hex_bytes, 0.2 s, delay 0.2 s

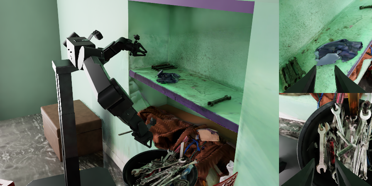R 41 811 1426, 34 89 29, 66 0 -75, 38. L 36 455 2027, 92 39 -10, -25 35 -90, 33. Camera 626, 0 34 94, 100 0 0

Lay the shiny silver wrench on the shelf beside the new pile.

78A7F387B7F37E28009E5800800800800800800A90
